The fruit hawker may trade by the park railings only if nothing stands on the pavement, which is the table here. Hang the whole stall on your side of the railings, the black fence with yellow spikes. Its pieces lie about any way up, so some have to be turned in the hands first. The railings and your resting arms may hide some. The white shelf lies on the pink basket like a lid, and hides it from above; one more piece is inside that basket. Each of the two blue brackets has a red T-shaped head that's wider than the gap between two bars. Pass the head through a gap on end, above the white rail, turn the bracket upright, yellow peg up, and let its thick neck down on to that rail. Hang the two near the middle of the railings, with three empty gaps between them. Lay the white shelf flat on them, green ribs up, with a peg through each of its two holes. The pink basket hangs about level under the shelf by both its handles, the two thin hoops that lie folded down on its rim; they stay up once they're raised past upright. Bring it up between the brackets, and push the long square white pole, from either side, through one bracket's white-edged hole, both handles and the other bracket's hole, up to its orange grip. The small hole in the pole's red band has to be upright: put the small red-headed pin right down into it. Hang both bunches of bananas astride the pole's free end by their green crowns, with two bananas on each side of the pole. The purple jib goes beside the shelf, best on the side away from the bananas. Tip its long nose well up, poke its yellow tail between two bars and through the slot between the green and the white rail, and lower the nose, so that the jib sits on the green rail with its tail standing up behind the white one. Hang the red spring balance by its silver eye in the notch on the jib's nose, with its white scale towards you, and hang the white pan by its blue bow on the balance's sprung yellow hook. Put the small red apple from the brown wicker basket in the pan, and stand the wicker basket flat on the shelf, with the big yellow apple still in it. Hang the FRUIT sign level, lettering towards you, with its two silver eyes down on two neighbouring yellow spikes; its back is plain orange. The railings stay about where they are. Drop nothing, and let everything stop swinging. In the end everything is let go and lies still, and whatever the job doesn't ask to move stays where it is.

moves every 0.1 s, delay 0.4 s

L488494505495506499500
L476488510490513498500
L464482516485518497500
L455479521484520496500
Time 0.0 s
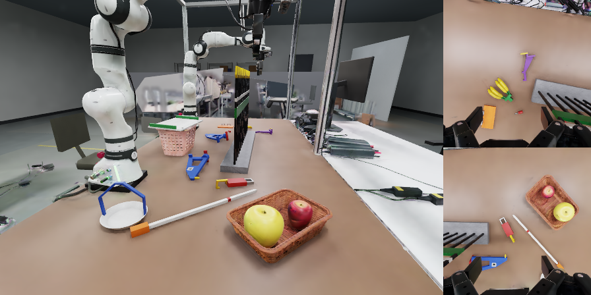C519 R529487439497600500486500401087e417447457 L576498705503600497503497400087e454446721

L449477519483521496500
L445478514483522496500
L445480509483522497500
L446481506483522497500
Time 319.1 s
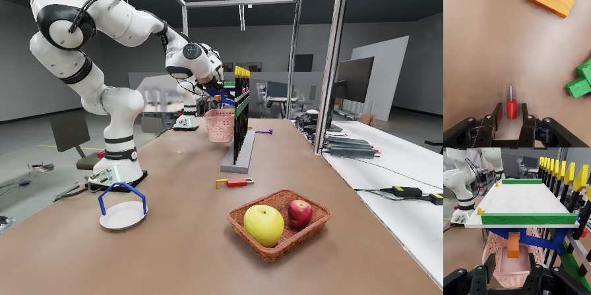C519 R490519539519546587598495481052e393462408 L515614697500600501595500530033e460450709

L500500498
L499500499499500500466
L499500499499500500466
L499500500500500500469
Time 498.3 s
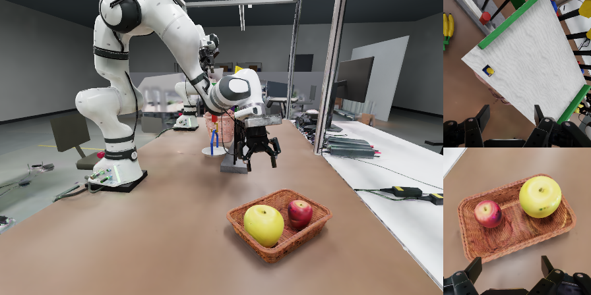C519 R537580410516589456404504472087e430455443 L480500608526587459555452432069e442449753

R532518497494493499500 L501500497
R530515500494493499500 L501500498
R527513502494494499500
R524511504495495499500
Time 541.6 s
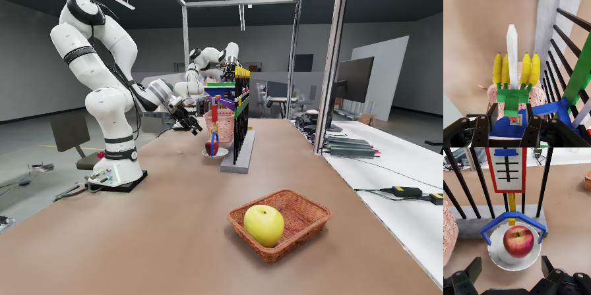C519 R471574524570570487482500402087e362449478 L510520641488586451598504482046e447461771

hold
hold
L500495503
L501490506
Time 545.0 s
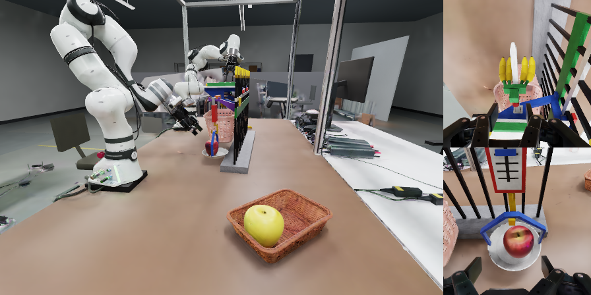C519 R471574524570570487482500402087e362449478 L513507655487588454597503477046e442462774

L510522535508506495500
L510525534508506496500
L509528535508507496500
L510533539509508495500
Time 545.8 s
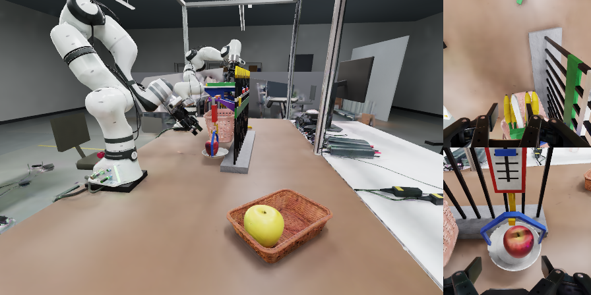C519 R471574524570570487482500402087e362449478 L517519673488594467594499465046e436463776

L509531526506505496500
L511534523506505496500
L513537522506505495500
L514542523507506494500
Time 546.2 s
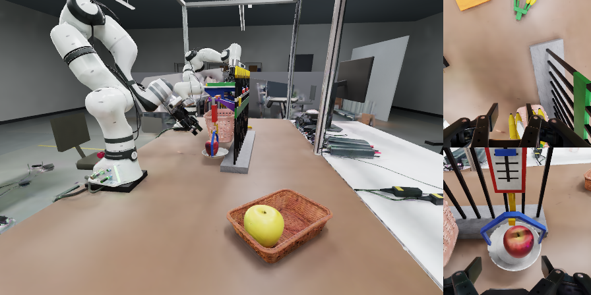C519 R471574524570570487482500402087e362449478 L517527681489596473591499459046e434464777

L513534518505504495500e498495495
L513536518505504495500e498492492
L515539519506504495500
L516546522508505495500
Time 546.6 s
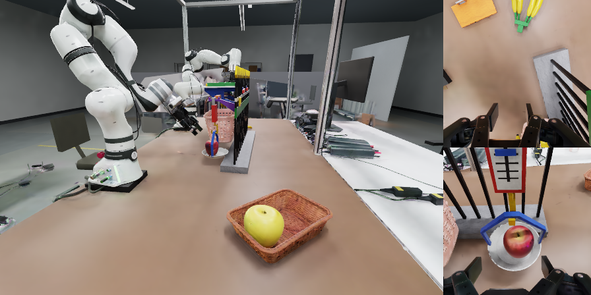C519 R471574524570570487482500402087e362449478 L519539689490597480588500453046e433464778

L514537518507504496500
L515538517507504496500
L516540517507504495500
L518546518507505495500
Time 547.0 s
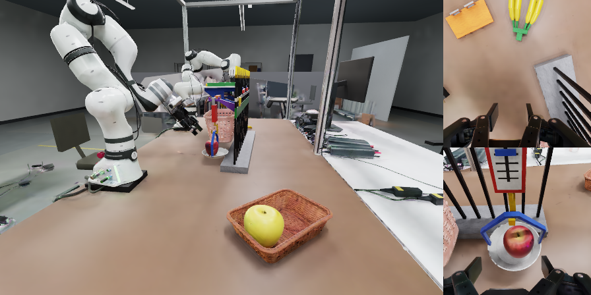C519 R471574524570570487482500402087e362449478 L520549693492598483586499449046e432463777

L515537514506504496500e511485480
L516538513506504496500e514484476
L518540514507504495500
L520546517508505495500
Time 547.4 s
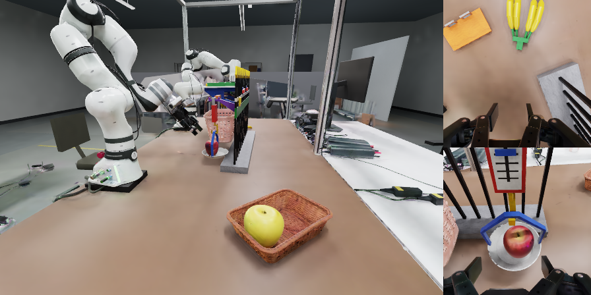C519 R471574524570570487482500402087e362449478 L522560697493599488584499445046e434461775

L517537515507504496500
L518538515507504496500
L520539515507504495500
L521541516507505495500e531484461
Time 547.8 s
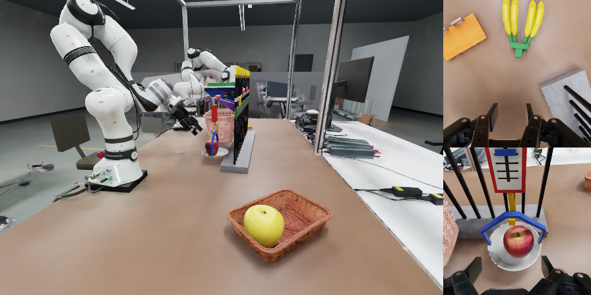C519 R471574524570570487482500402087e362449478 L524571699495599491581499442046e437459771

L519535515507504496500e527486462
L519530515508504496500
L520524515508503495500
L520520515507503495500
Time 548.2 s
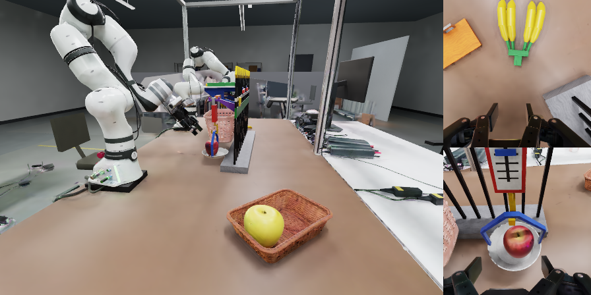C519 R471574524570570487482500402087e362449478 L526583701496600493579499439046e443456765

L521516515506503495500
L521512514506502495500
L521508513505501495500
L522506511505501495500
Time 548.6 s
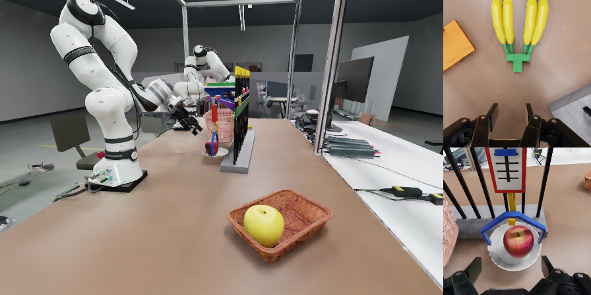C519 R471574524570570487482500402087e362449478 L526591703497600496578500437046e450454759

L522505511504500495500
L522505511504500496500
L521504510504500496500
L520501509504499496500
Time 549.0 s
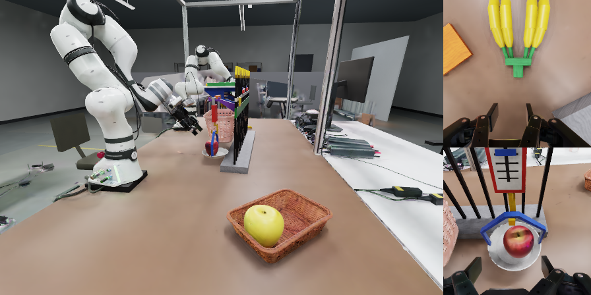C519 R471574524570570487482500402087e362449478 L527597704497600499576501435046e454454756

L519498507503499495500
L519496507503498495500
L519496507503498495500
L518496508503498496500
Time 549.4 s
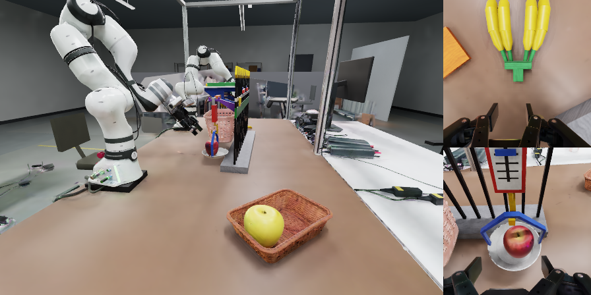C519 R471574524570570487482500402087e362449478 L528599705497600500575502434046e456455755

L515497507503499496500
L511497505502499498500
L505498503
L502499501
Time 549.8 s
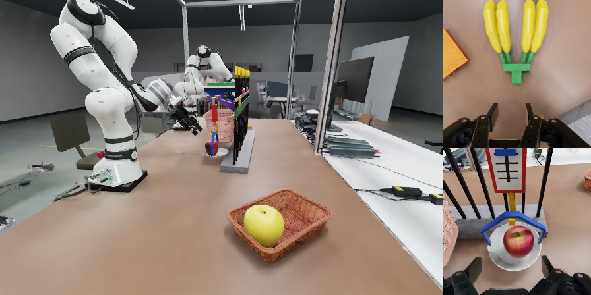C519 R471574524570570487482500402087e362449478 L529599706499600500575501434046e457455755

hold
hold
hold
hold
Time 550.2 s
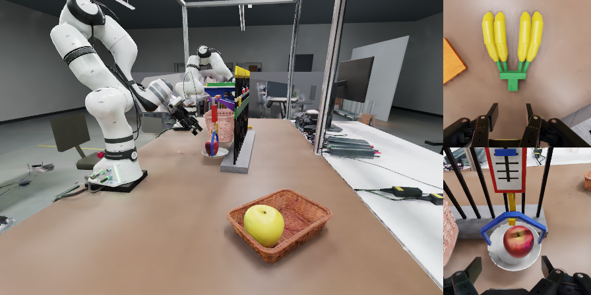C519 R471574524570570487482500402087e362449478 L533598707501600502576500435046e457455754

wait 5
L502508505
L506516509500501500500
L510522511
L513525508499502499500
L512524501498502499500
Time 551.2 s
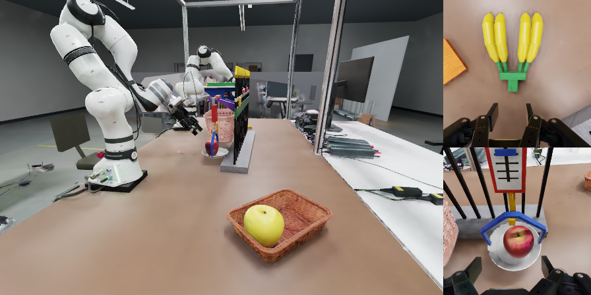C519 R471574524570570487482500402087e362449478 L533599707501600503576501435046e458455754

L509524497497501499500
L508523493496500499500
L507522492496500499500
L507520492496500499500
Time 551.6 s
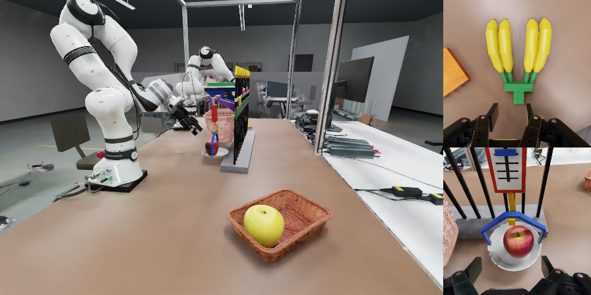C519 R471574524570570487482500402087e362449478 L534604713501600506575503434046e461457754

L507519493496500499500
L507513493496500499500
L507508493497500499500
L507504493497500499500
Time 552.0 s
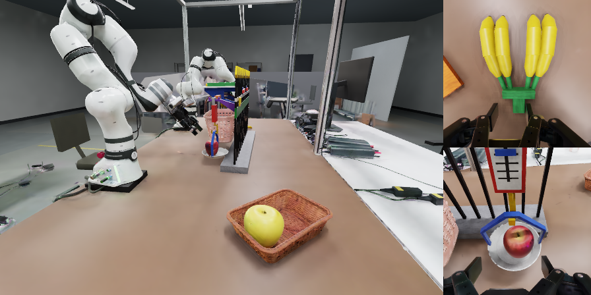C519 R471574524570570487482500402087e362449478 L534610713501600506574504433046e466461757

L507502494497500498500
L507501494498500498500
L506501495
L505502495498500499460
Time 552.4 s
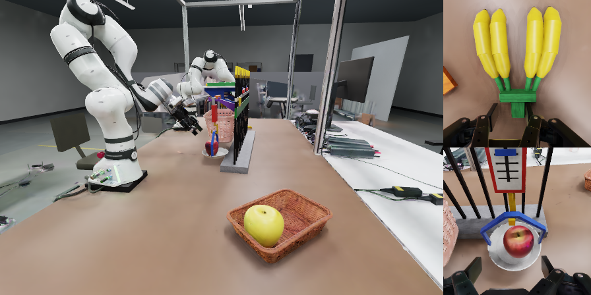C519 R471574524570570487482500402087e362449478 L534614713500600505574503433046e469464758

L504502496498500499460
L502501498498500500460
L501501499499500500467
L500500500500500500477
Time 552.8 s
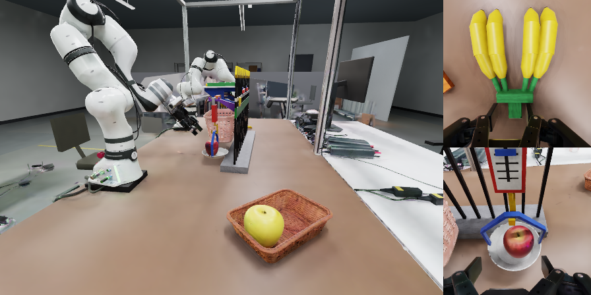C519 R471574524570570487482500402087e362449478 L536614712501600504574502433043e469464759

L500500500500500500479
L500500500500500500479
L500500500500500500479
hold
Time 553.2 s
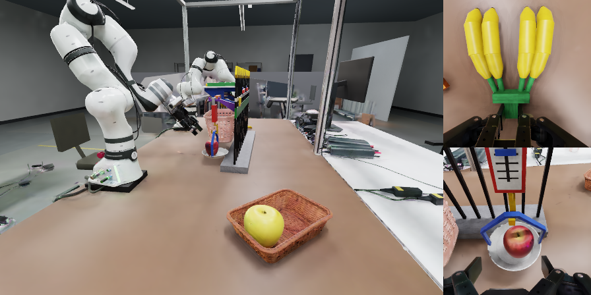C519 R471574524570570487482500402087e362449478 L536614711501600503574501433021e470465759

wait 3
L500494500
L500487500
L500474500
L499462501
L496451504
L491446510504501501490
L486460512505502502490
L482478513507502503490e474476482
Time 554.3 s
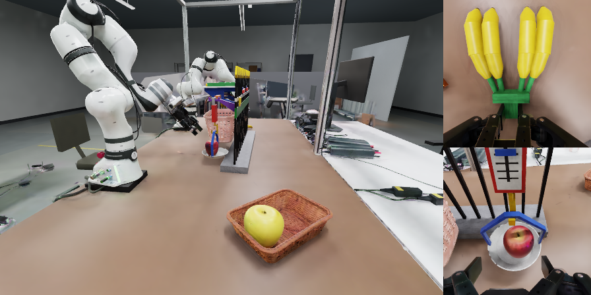C519 R471574524570570487482500402087e362449478 L538612710502600501575499434021e468464760

L479493511506502504490
L480500507505502504490
L482501506504501504490
L484501506503501504490
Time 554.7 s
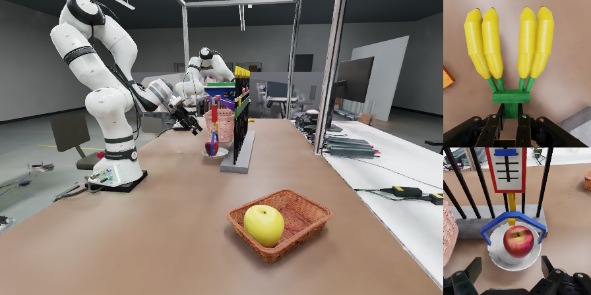C519 R471574524570570487482500402087e362449478 L541597710505600499575495435021e460459759

L487499506503501503490
L492499505503501502490
L496499504
L499499502
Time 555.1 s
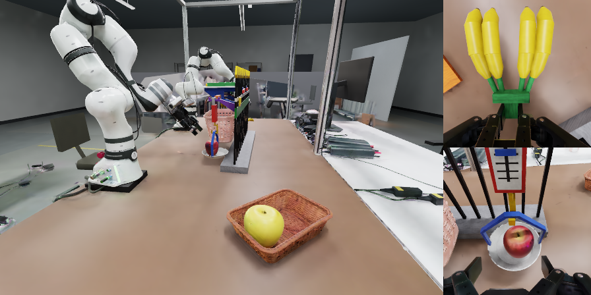C519 R471574524570570487482500402087e362449478 L539597710504600500575497434021e458457758

hold
hold
L501501498
L501501498
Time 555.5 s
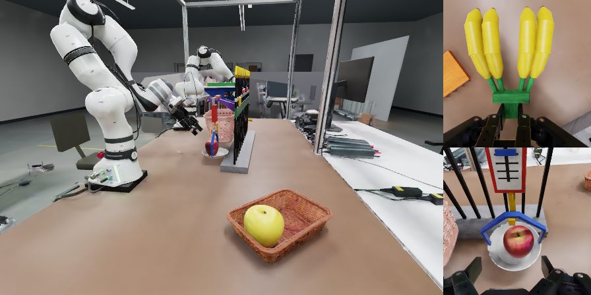C519 R471574524570570487482500402087e362449478 L536597712501600503574501433021e456455756

L501501498
L501501498
L501501498
L501501498
L501501498
L495483490492498503490
L489465483485496507490
L484450479480495509490
L482444479477494510490
L481443477474494510490
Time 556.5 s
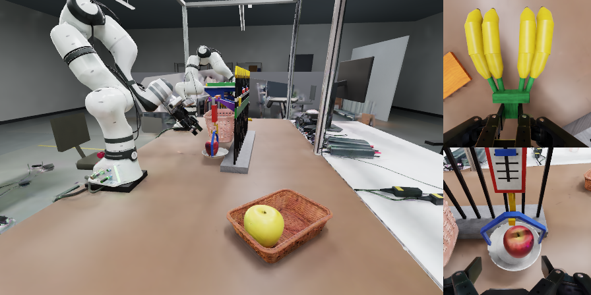C519 R471574524570570487482500402087e362449478 L535596711500600503575501434021e454455757

L481441475473494510490
L482441474472494510490
L481441474472494510490
L481442475473494511490e473534542
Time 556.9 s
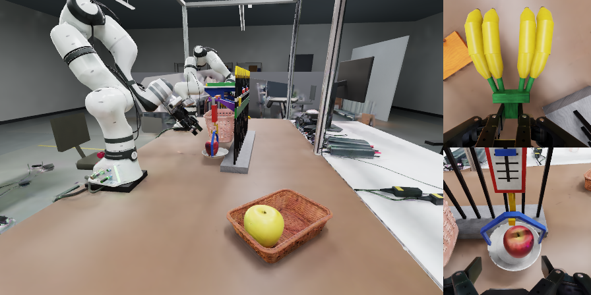C519 R471574524570570487482500402087e362449478 L530582706490598485579498439021e446457765

L481443476473494511490e475533536
L482445478474494511490
L483447480475494510490
L484449480476494510490
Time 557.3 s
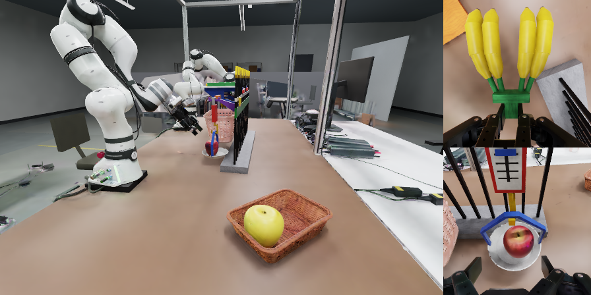C519 R471574524570570487482500402087e362449478 L525566699482590459584492446021e437465778

L484450481476494511490
L485451482476494511490
L486451482476494512490
L488453483476493513490e487531520
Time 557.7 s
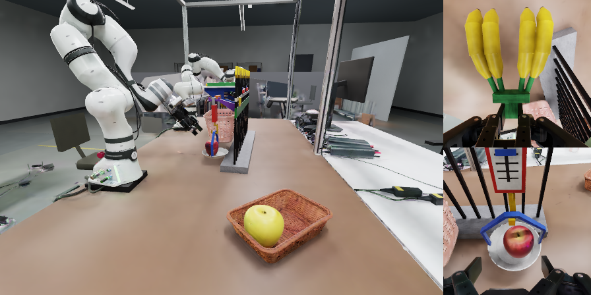C519 R471574524570570487482500402087e362449478 L521553694477576440588490454021e431472785

L489454483476493513490e488531518
L490458483476493514490
L490460483477493514490
L491462482476493514490
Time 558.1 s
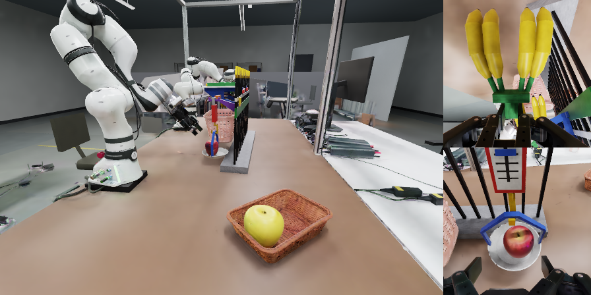C519 R471574524570570487482500402087e362449478 L518539688474557422591488461021e427480791

L493463481476493515490
L498463480475492515490
L501464479475492515490
L501474482482494511490e501532511
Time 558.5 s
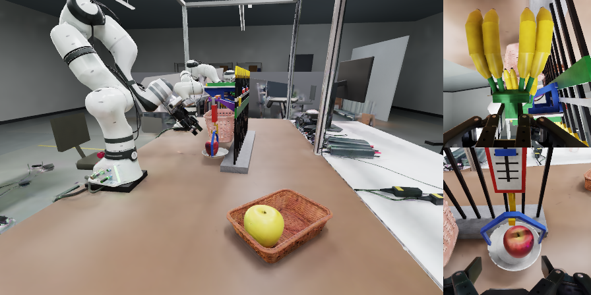C519 R471574524570570487482500402087e362449478 L517527684475534409595490470021e425487795

L500484486489497508490e502522507
L499493490495498505490
L500497492498499504490
L500500493500499503490
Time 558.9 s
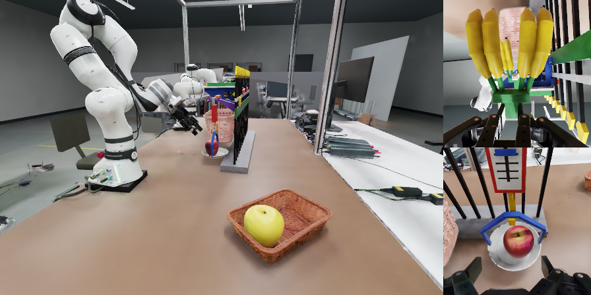C519 R471574524570570487482500402087e362449478 L517516680478509403597495478021e424495799

L500500493500499503490
L500500494
L499500495
L499500498
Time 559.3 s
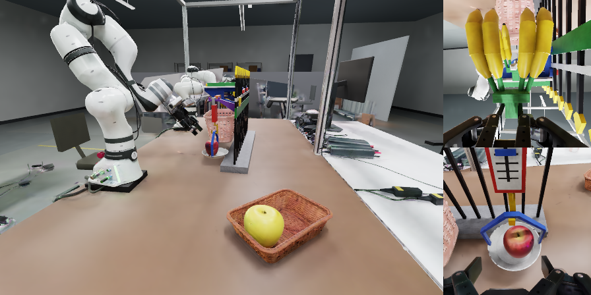C519 R471574524570570487482500402087e362449478 L517513679479502402598496479021e424499800

hold
hold
hold
hold
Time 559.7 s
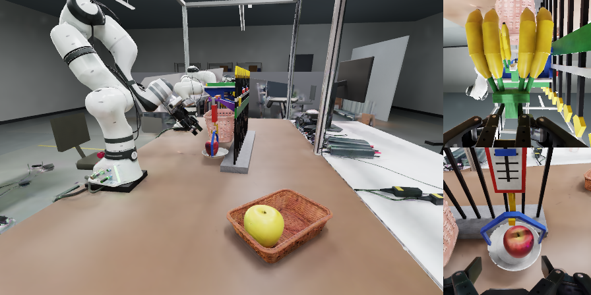C519 R471574524570570487482500402087e362449478 L517513677480502402598499480021e425499800

hold
L499501496501499499490
L497502491502498499490
L496502485
L494500480
L493499478
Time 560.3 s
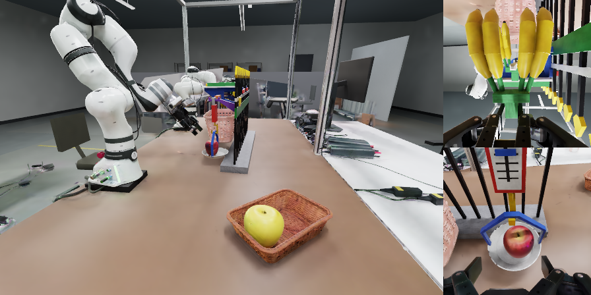C519 R471574524570570487482500402087e362449478 L517513677480501402598499480021e425500800

L494498476
L494497474
L495497473
L494497470
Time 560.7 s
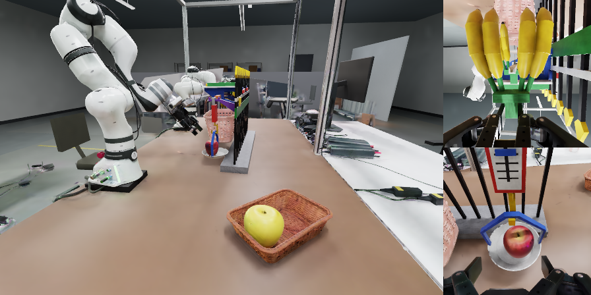C519 R471574524570570487482500402087e362449478 L516514674482502402598499482021e425500800

L493498467e519490496
L494502471e518491496
L495506475
L497511484501500497490
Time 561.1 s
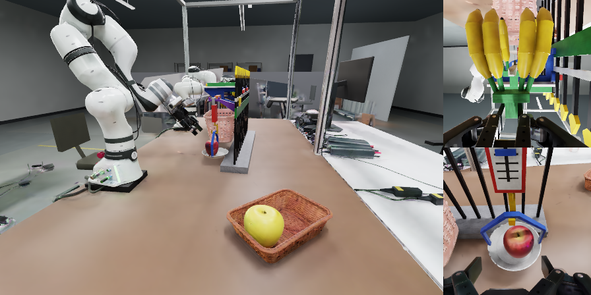C519 R471574524570570487482500402087e362449478 L514514665482503402598500482021e429499800

L499514490501500497490
L500516495501500497490
L501517498
L501513499501500497490
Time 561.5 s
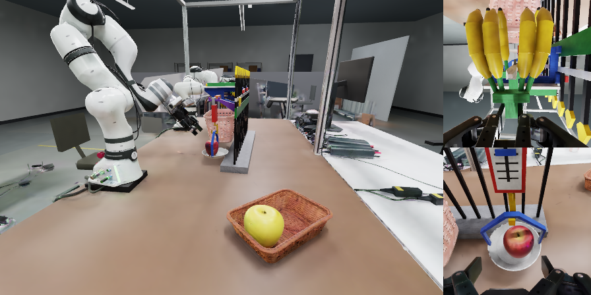C519 R471574524570570487482500402087e362449478 L513514658481502402598501481021e433499800

L501510498502500497490
L501508498502500497490
L501507498502501497490
L500507498502501497525
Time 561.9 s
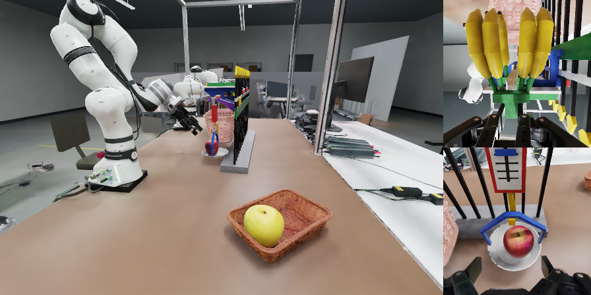C519 R471574524570570487482500402087e362449478 L512517657482501402598501482021e435500800

L500507498502501497525
L501507498502501497525
L501506499502500498517
L502505500501500499508
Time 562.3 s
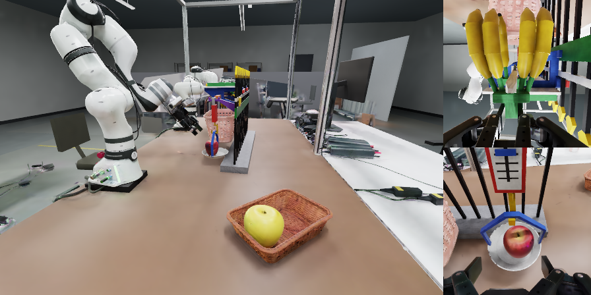C519 R471574524570570487482500402087e362449478 L512517657482501402598501482021e435500800

L502503501
L502501501
L502500501
L502499501
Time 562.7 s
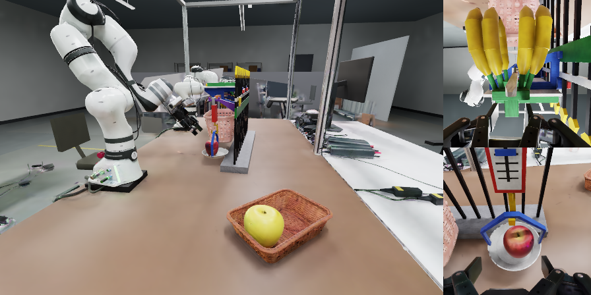C519 R471574524570570487482500402087e362449478 L512519656481502402598498481046e435499800

hold
hold
hold
L500498506
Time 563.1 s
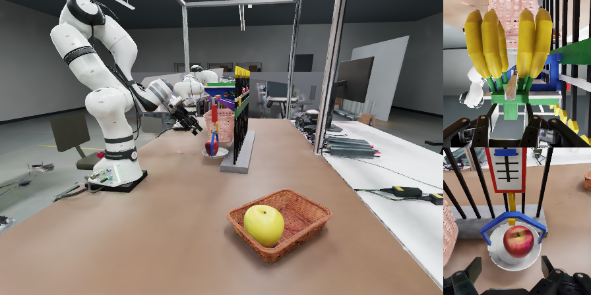C519 R471574524570570487482500402087e362449478 L512519656481503402598498481046e435498799

L501498512
L503498523
L503498531
L502499533
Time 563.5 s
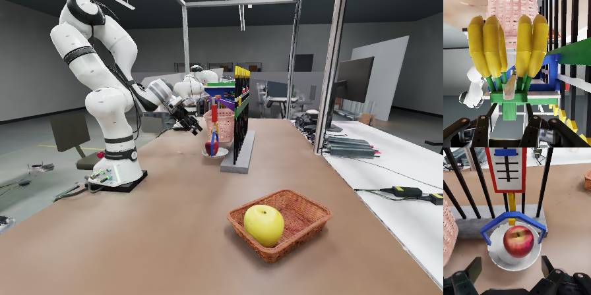C519 R471574524570570487482500402087e362449478 L513520657482503402598498482046e435498799

L500501531e477493499
L498503526e481493499
L497504521503502499500
L497505517503502499500
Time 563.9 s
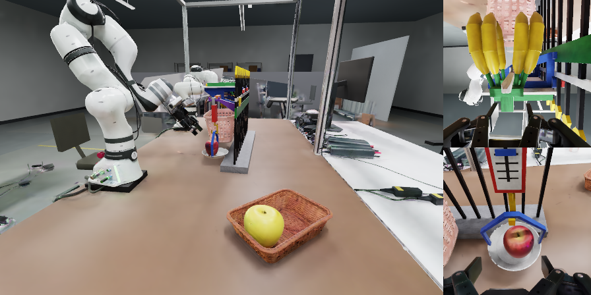C519 R471574524570570487482500402087e362449478 L516518662483501402598499482046e433498799

L497505515503502499500
L496505514503502499500
L496505515503502499500
L495505515503502499500
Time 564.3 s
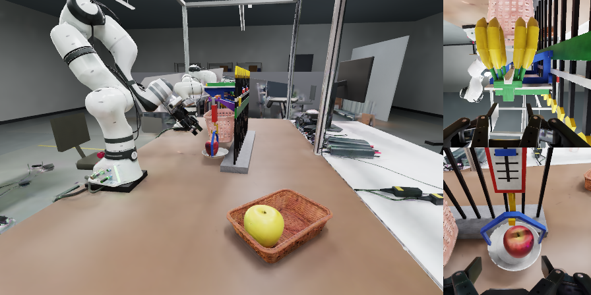C519 R471574524570570487482500402087e362449478 L516517668483500401599499483046e429497799

L495506513503502499500
L494506510503502499500
L494506508503502499500
L494506506503502499500
